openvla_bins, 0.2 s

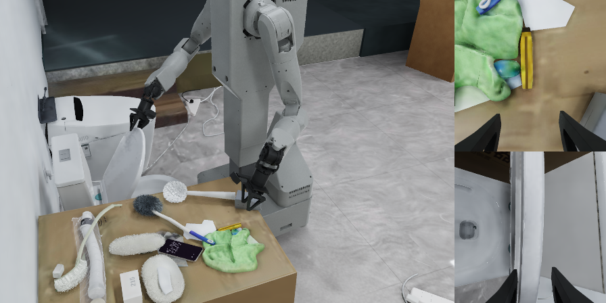R -433 -98 2054, -36 91 -19, -70 -40 -59, 31. L 73 194 1632, -40 86 30, -25 -42 87, 53. Base. Head 9 58. Camera 1814, 0 -83 -56

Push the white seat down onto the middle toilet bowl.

155 144 153 123 121 140 88 128 128 128 128 128 128 155 128 128 128 128 128
